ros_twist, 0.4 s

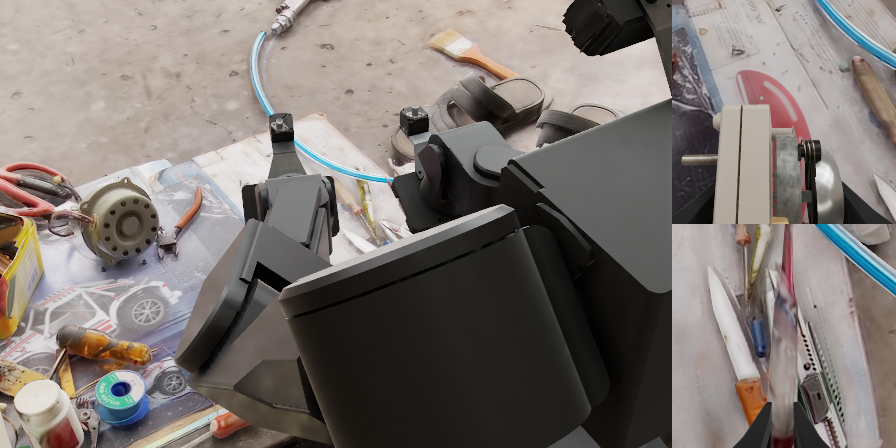R 500 -145 70, 41 -5 -91, -12 -99 0, 11. L 618 -26 51, 66 -26 -71, -35 -94 1, 55. Camera -296 421 945, 65 -37 -67, -49 -87 0

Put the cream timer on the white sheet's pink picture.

right_twist: {linear: {x: 0.000, y: 0.000, z: 0.000}, angular: {x: 0.00, y: 0.00, z: 0.00}}
right_gripper: {position: 0.005}
left_twist: {linear: {x: 0.027, y: -0.008, z: -0.052}, angular: {x: 0.00, y: 0.02, z: -0.07}}
left_gripper: {position: 0.049}
